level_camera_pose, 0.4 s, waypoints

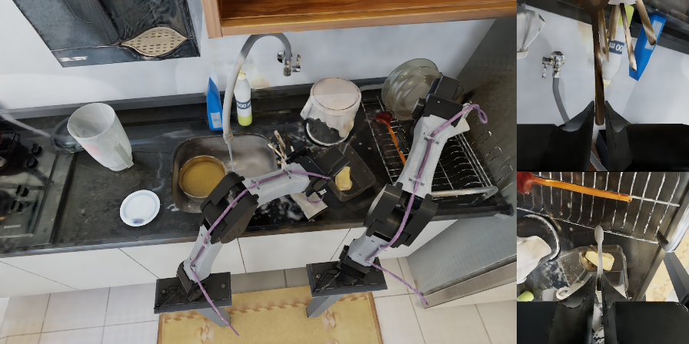R 398 727 520, 29 90 34, 28 25 -92, 7. L 80 790 577, -26 49 83, -88 23 -42, 12. Camera 983, -2 85 52, 100 2 0
R599682380529590534528525408007 L520698394474549583412523458012

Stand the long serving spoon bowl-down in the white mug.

R599682380529590534528525408000 L518700394473550582412521458033
